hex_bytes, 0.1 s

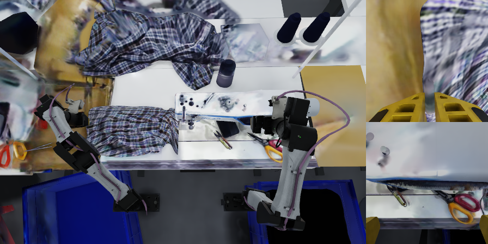R 301 825 281, -2 88 48, 100 1 2, 94. L -495 1070 364, 23 96 14, 97 -24 7, 8. Camera 1140, -2 95 32, 100 2 0

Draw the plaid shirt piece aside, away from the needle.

8008008008008008000007F78077FF800800800FFF
